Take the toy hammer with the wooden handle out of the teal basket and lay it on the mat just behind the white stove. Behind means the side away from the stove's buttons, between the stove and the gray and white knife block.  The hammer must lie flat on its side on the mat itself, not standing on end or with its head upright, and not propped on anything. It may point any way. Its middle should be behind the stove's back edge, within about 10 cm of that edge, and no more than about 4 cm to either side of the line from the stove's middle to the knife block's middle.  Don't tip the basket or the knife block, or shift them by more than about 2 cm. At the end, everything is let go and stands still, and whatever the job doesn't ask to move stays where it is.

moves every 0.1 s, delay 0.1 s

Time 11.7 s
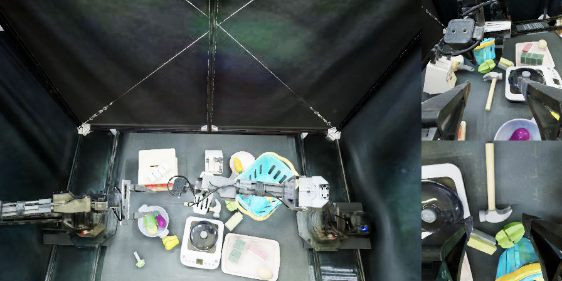C564 R497781321493600501520501598059 L457757315599515507505512401059

hold
hold
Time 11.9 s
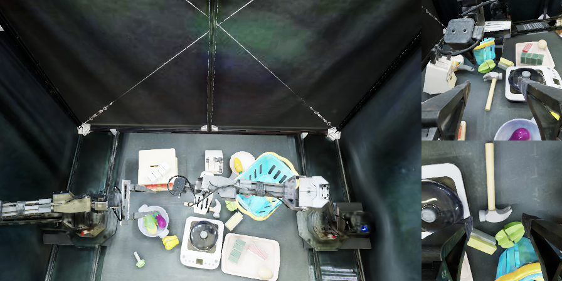C564 R497781321493600501520501598059 L457757315599515507505512401059

hold
hold
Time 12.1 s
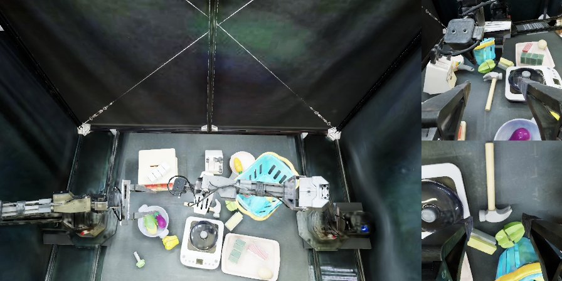C564 R497781321493600501520501598059 L457757315599515507505512401059

hold
hold
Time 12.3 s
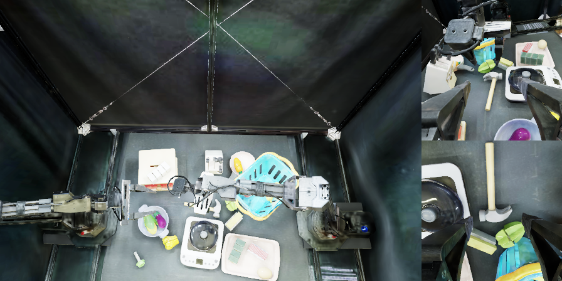C564 R497781321493600501520501598059 L457757315599515507505512401059

hold
hold
